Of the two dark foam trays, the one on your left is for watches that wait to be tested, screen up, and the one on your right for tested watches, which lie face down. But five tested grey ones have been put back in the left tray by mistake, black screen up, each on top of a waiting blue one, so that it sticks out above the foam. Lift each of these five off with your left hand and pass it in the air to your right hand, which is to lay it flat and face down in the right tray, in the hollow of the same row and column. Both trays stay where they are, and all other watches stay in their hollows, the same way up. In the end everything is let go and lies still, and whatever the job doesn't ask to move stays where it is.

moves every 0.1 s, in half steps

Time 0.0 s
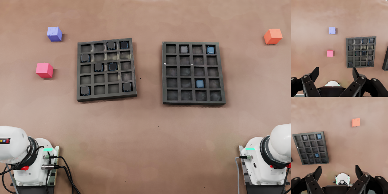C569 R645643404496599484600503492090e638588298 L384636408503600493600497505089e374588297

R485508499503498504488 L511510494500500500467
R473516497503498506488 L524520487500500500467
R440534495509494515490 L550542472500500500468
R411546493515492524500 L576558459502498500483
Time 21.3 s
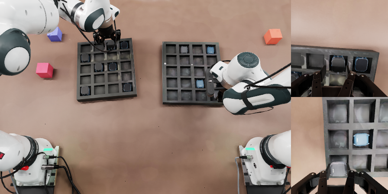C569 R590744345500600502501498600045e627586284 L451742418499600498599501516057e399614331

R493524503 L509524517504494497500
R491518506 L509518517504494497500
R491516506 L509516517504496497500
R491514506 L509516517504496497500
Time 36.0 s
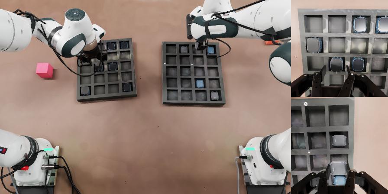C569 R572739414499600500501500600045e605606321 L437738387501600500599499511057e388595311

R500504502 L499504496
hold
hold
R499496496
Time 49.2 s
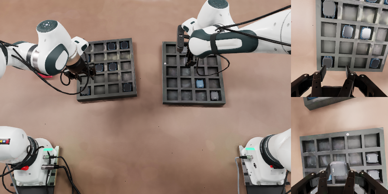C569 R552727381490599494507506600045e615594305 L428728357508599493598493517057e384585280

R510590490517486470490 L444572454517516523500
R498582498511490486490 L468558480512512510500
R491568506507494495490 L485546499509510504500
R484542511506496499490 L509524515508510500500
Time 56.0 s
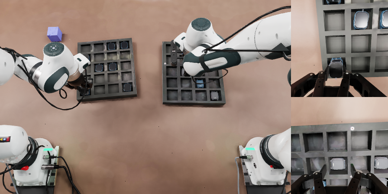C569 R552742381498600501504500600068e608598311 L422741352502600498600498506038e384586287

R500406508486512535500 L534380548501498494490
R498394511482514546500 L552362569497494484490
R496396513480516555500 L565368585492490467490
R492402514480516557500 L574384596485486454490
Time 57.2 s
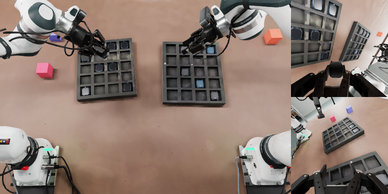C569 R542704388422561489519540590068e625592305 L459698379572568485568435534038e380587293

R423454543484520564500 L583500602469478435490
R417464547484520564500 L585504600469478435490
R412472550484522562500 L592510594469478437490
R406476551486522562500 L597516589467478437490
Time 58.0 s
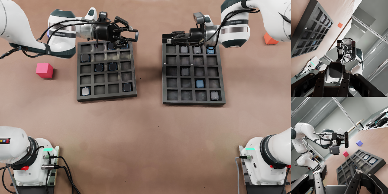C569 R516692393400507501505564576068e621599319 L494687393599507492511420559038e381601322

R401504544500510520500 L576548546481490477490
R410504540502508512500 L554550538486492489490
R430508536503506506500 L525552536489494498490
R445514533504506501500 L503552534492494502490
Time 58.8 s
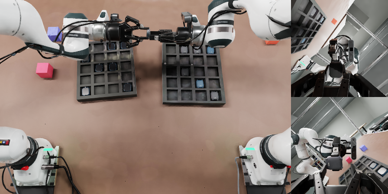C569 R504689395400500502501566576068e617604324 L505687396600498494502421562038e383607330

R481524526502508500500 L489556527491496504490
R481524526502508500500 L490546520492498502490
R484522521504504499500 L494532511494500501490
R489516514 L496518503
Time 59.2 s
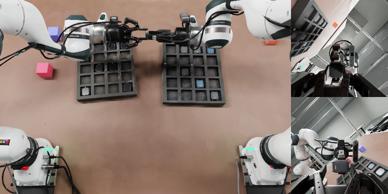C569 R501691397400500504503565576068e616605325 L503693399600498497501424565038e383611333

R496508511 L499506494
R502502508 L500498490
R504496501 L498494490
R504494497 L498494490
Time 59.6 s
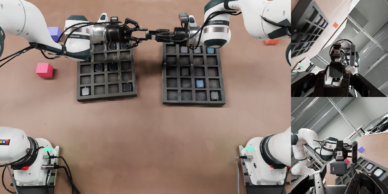C569 R501693399400500505504565576068e615607327 L503694400600499496502423564038e383612334

R503494495 L498494492
R503494493 L498494492
R503494495 L498494492
R503494495 L499494494
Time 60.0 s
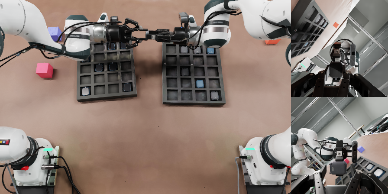C569 R501693399400500505504564576068e615607327 L503694399600499495502423564038e383611334

R503494495 L499496494
R503494495 L499500494
R503496495 L498502492
R505498495 L498504492
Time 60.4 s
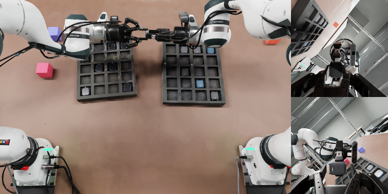C569 R501692399400500505503564577068e615606327 L503693399600499495503424564038e383611333

R505502495 L499504494
R505502493
R503502493
R503502495
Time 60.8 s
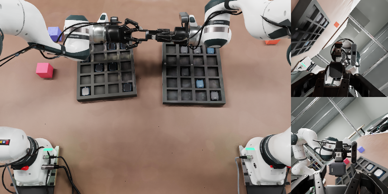C569 R501692398400500505504564577068e615606326 L503693398600499495503424565038e383611333

R502500498
hold
hold
hold
R500498500498500500460
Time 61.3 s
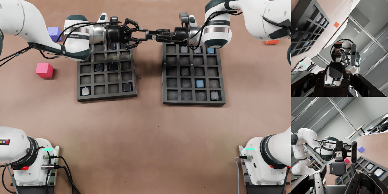C569 R501692398400500505504564577067e615606326 L503693398600500495503424565038e383611333

R500498500498500500460
R500498500498500500460
R500498500498500500460
R498500500500500500460
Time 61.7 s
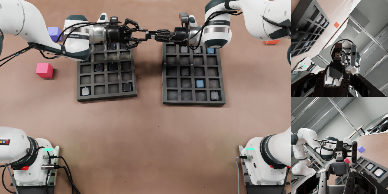C569 R501692398400500505504564577045e615606326 L503694398600500495503424565038e383611333

R498500500500500500460
R498500500500500500460 L500498502500500500519
L500498502500500500519
L500498502500500500519
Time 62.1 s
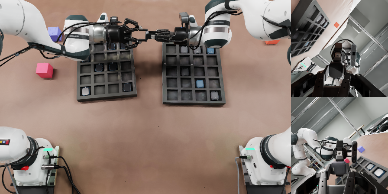C569 R501692398400500505504564577045e615606326 L503693398600500495503424565049e383611333

L498498502500500500514
R514500497 L484500501
R528502497 L468502502
R555510481502498491490 L433508503501502506500
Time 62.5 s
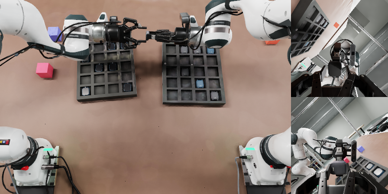C569 R502693398400501505504564576045e616605325 L502693399600500496503423564057e382610333

R577514467505494483490 L400514501504504511500
R589524442512484465490 L371522498510510529500
R591532425517478450490 L356526493513514544500
R582536417521474439490 L358528491515518558500
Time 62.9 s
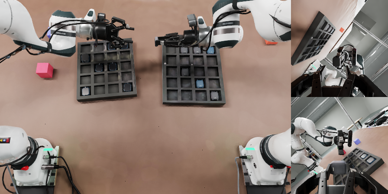C569 R514698392401517500510559580045e618600319 L485698401598515492517421559057e379606328

R569536413522474435490 L366530489519518566500
R556540412524472432490 L378534489520518570500
R546544414523472430490 L388538489520518572500
R539548417523472430490 L394546490520518573500
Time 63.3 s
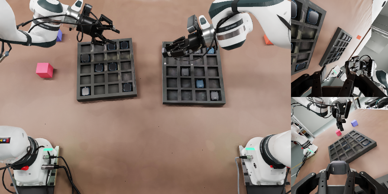C569 R522704380414550491518546587045e620593307 L466702400586549486550427546057e378598319

R535550420523472430490 L399550493520518573500
R534552424523472430490 L399552495522518573500
R533554426524470432490 L399554495522518571500
R531556429524470432490 L395556496522518571500
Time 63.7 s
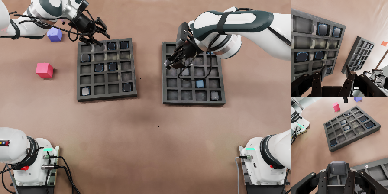C569 R526712369439578488518529594045e619590298 L451710400560579486578446532057e380594312

R531558431524472434490 L393560496522518571500
R529562431526472434490 L392564499522518571500
R527564432526472434490 L390568499522518569500
R525574428524472436490 L387578497521516565500
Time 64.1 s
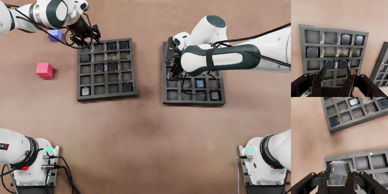C569 R531721358472596492513512598045e617590295 L435719401525596493595476518057e382593310

R523582428523472439490 L384588498520516563500
R516592438517478452490 L398596497515512544500
R514602448509482464490 L414600498507506527500
R511592471504488477490 L442590503503504514500
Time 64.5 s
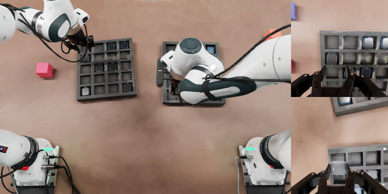C569 R533731346495600499505501600045e613591296 L421730399504600500599496511057e384594310

R509580492501492485490 L461580508500502510500
R503554507502494491490 L482558510499500506500
R501534514503494495490 L492538510
R496520513503494495490 L494524509
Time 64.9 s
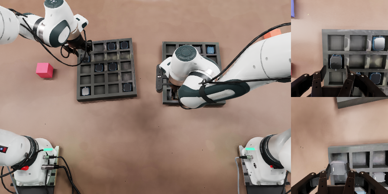C569 R535738345498600499505501600045e610593299 L418737399503600499599497511057e384595314

R494514511504494497490 L494516511
R494514509503494495490 L494514511
R494514509503494495490 L494514511
R494514509 L496514509
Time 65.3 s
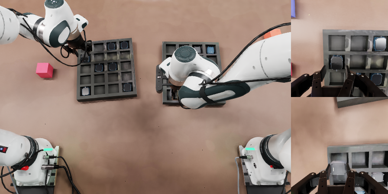C569 R535738346499600500503500600045e610593299 L417737399502600500599498511057e384596314

R493512507 L500514508
R493508507 L502510510
R497504505 L503506507
L501502506
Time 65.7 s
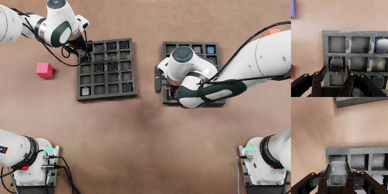C569 R534740347500600500502500600045e608595301 L417739400501600499599499511057e385597316

hold
R504496497 L498496498
R504496497 L499496496
R504496497 L499496496
R504496497 L499496496
R504496497 L499496496
R504496497 L499496496
R504496497 L499496496
R504496499 L499496496
R504504497 L499506496
R504514497 L499516494
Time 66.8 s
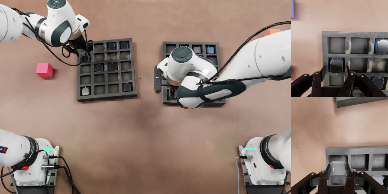C569 R534740347500600500502500600045e608595301 L417739401501600499599499511057e385597316

R504524497 L499526494
R503534495 L499536494
R503536495 L499538496
R501536496 L500536498
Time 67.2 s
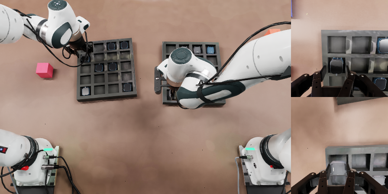C569 R535742346502600500502500600045e607595302 L417742400500600499599500511057e385598317

R498528498 L500528500
R494522501 L500520500
R494518501 L500514502
R493516503 L500512502
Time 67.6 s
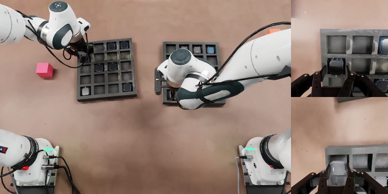C569 R535743346502600500502500600045e606596303 L417743400501600499599500511057e385599318

R492516502 L500512502
R492516502 L500512502
R496514501 L500510500
R500512500 L498508500
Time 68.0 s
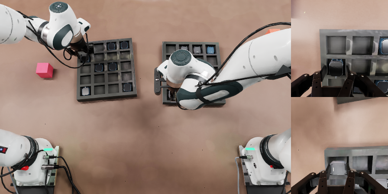C569 R534745346501600500502500600045e606596304 L417744400501600499599499511057e385599319

R502506500 L498506498
L498502498
R502496500 L500500498
R502496500
R502496500
R502496500
R502496500
R502496500
R502496500
R502496500
R502496500
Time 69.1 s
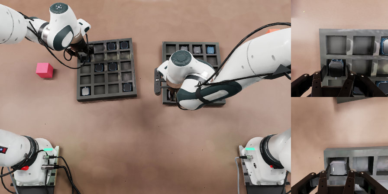C569 R534746346500600500502500600045e605597304 L417745400501600499599499511057e386599319

R502494500500500500523 L500496500500500500460
R502494500500500500523 L500496500500500500460
R502494500500500500523 L500496500500500500460
R502496498500500500516 L500496500500500500460
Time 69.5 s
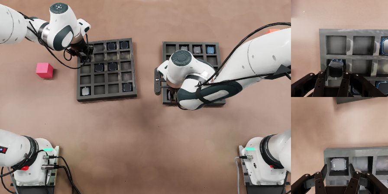C569 R534745346500600500502500600066e605597304 L417745400501600499599499511038e386599319

L500496500500500500462
L500496500500500500462
L500496500500500500462
hold
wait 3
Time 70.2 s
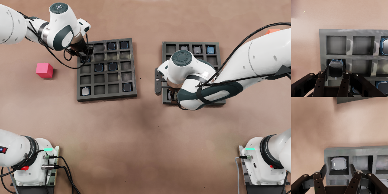C569 R534745346500600501502499600068e606596304 L417745400501600499599499511038e386599319

hold
R500486502 L500482498
R501470504 L502468498
R505442517496504511500 L509432496
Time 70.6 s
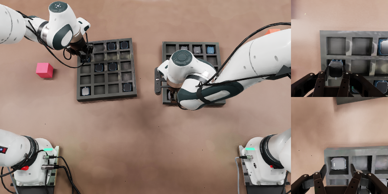C569 R534744347499600501502499600068e607596303 L417743401501600500599499511038e385598318

R512418528492506520500 L517402495
R519400547485512538500 L546374493493498487490
R528392562481516549500 L572356492488492472490
R530398572481520559500 L597362494483488452490
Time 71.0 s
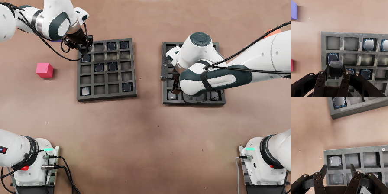C569 R534730353480598494509508599068e615591298 L424725400507600498599493515038e384593309

R527406576482522563500 L605378496478488441490
R516418572480522565500 L608404501477486433490
R505424570480522565500 L611422505476486427490
R494428573478522567500 L618438508475486425490
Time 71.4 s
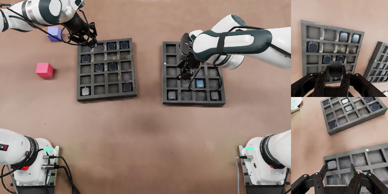C569 R538718364449585489517523596068e622589294 L439709398539592490590465526038e381591305

R485426580479524569500 L622444511475484423490
R472426589480524573500 L625452514477484421490
R468426598480526573500 L628458520477484421490
R457434604482526573500 L629466524476482419490
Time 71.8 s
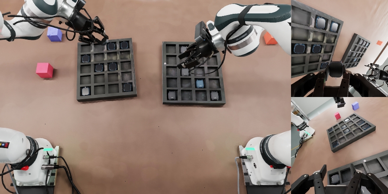C569 R537706372422561489518540590068e625589297 L456701396570570486569439540038e380592307

R450442610482526573500 L631468525476482419490
R436450612482526573500 L636472529476480419490
R426456614482526573500 L636472531479480421490
R408464612481526569500 L643474531479480423490
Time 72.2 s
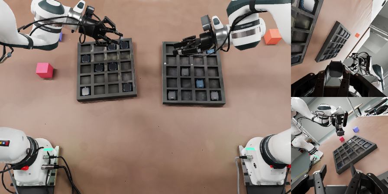C569 R529696383404529495512556582068e625593308 L476696395592538487539426554038e381597316

R393468610482526567500 L647476533481478422490
R384480596488522553500 L639480536483480432490
R382488584493516540500 L627486536487482441490
R391494568499512525500 L599490540492486461490
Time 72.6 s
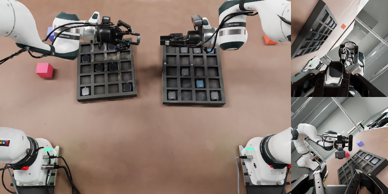C569 R514692391400505501504565576068e621600320 L496694393599509491513424564038e383604326

R401496558501508514500 L575492542497488474490
R424500549503508507500 L547492542501490484490
R444506546503510504500 L526492542502490487490
R466510543503510504500 L514494538502490489490
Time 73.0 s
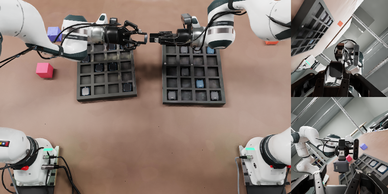C569 R503690393400501501501565576068e618603324 L502693394600503491508424565038e385608330

R480512543503510504500 L509498537502490489490
R488514541502510502500 L509500535500490492490
R490514541502510502500 L509500535500490492490
R490514541502510502500 L508502529500492492490
